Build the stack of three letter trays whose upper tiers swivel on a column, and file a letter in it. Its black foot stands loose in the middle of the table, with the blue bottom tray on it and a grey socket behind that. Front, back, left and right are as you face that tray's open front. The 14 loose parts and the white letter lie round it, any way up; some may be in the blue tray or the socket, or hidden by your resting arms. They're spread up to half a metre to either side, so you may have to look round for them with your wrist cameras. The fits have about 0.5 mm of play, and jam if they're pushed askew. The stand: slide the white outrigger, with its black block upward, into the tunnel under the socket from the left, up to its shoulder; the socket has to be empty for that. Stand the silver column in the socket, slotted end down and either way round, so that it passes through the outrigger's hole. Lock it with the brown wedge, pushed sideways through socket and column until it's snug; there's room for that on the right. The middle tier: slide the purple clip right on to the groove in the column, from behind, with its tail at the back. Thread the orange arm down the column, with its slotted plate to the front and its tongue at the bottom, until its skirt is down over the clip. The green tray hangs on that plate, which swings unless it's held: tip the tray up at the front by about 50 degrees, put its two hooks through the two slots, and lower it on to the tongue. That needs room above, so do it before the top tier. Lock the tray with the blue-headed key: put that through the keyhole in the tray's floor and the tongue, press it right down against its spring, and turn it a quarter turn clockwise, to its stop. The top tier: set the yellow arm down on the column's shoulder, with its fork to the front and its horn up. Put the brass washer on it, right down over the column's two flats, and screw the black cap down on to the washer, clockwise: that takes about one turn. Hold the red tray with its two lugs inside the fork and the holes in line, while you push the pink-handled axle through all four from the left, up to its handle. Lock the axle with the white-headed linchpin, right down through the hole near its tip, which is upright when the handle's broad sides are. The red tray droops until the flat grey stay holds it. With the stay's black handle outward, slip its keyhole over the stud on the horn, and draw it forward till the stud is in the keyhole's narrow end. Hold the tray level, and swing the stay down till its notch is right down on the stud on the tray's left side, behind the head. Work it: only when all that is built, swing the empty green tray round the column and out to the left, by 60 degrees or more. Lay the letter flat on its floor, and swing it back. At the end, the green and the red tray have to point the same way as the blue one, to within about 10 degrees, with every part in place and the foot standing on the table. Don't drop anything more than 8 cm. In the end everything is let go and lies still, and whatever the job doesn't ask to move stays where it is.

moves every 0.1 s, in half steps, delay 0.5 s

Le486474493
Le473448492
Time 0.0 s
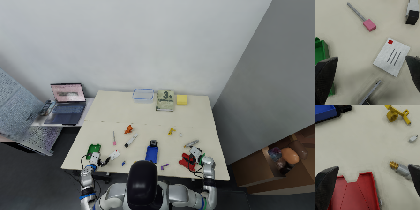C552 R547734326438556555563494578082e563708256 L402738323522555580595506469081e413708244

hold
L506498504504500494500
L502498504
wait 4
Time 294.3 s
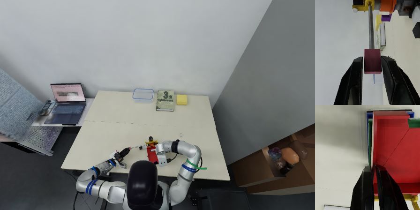C552 R501726322496598520402500478002e540656300 L449727330574499567499600502019e405689273

hold
R500498502
R500498506
R499498508
R497500512
R497500512
R497500508
R498498504
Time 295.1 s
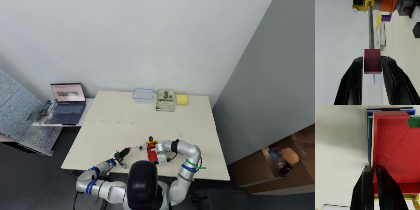C552 R501726323496598520402500478002e539656301 L449727330574499567499600502019e405689273

hold
hold
R500500506502498502499
R499500512502494502499
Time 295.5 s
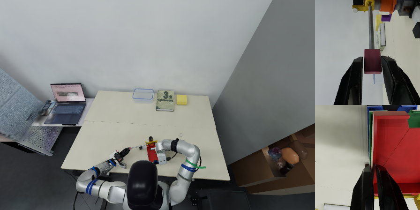C552 R501726324496598520402500478002e539656301 L449727330574499567499600502019e405689273

R501500516502492500499
R501498512
R500498506
hold
hold
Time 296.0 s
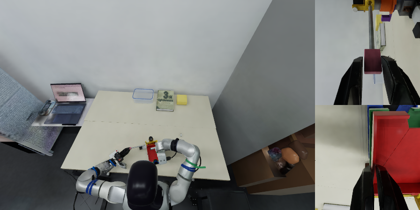C552 R501726325496598520402500478002e538656301 L449727330574499567499600502019e405689273

hold
hold
L504500496500496500490
L509500493500492500490
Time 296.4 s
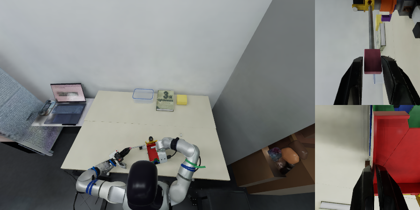C552 R501726327495598521403500475002e538657301 L449727330574499567499600502019e405689273

L511500489500490500490
L509498493500488498490
L504498496500492498490
hold
hold
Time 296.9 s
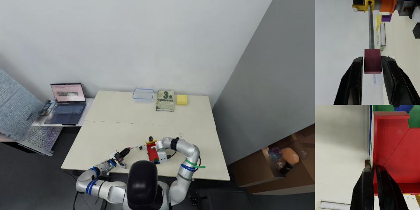C552 R501726327495598521403500475002e538657302 L449727330574499568499600502020e405689273

hold
hold
hold
hold
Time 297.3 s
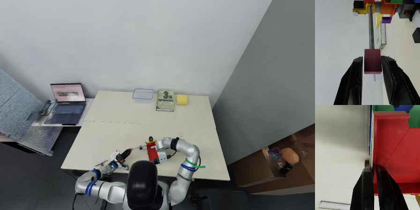C552 R501726327495598521403500475002e538657302 L451727328571499571500600502020e405689272

hold
hold
L502500502
L506500502
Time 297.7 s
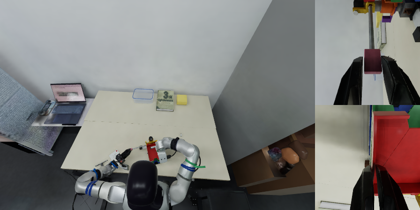C552 R501726327495598521403500475002e538657302 L451727328570498571500600503020e405689272

L510500505
L516498505
L519498507
L521496508
L522498506
L514498503
L516500503
